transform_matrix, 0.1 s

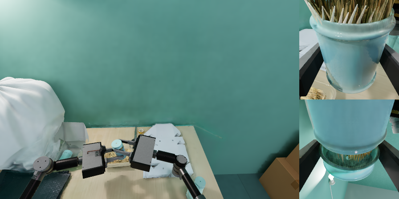R 570 150 224, 17 98 13, -98 18 0, 49. L 567 152 174, 35 -93 -16, -93 -36 10, 47. Base. Camera 138 1 770, 83 1 -55, 0 -100 -1
right matrix: 0.021 -0.984 0.174 0.570 0.132 0.176 0.976 0.150 -0.991 0.002 0.134 0.224; gripper: 0.049
left matrix: 0.148 -0.926 0.347 0.567 -0.110 -0.364 -0.925 0.152 0.983 0.099 -0.155 0.174; gripper: 0.047
base: 0.000 0.000 0.000

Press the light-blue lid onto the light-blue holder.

right matrix: 0.021 -0.984 0.175 0.570 0.133 0.176 0.975 0.150 -0.991 0.003 0.134 0.218; gripper: 0.013
left matrix: 0.149 -0.927 0.345 0.566 -0.111 -0.362 -0.925 0.151 0.983 0.100 -0.157 0.174; gripper: 0.002
